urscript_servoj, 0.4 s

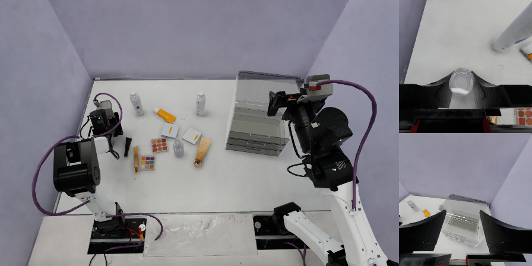R joints 19 47 68 -17 12 -3, 286 -248 438, 99 9 7, 9 -99 5, 86. L joints 10 100 44 23 1 0, 431 386 44, 83 15 -54, 19 -98 0, 40. Camera -156 15 940, 52 -2 -85, -2 -100 1
servoj([0.3229, 0.8209, 1.1929, -0.2971, 0.2120, -0.0510]) # right
rq_move(0) # right
servoj([0.1825, 1.7418, 0.7759, 0.3942, 0.0095, -0.0063]) # left
rq_move(135) # left

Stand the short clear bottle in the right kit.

servoj([0.0213, 1.5933, 0.9012, 0.1649, -0.0092, -0.0133]) # left
rq_move(255) # left
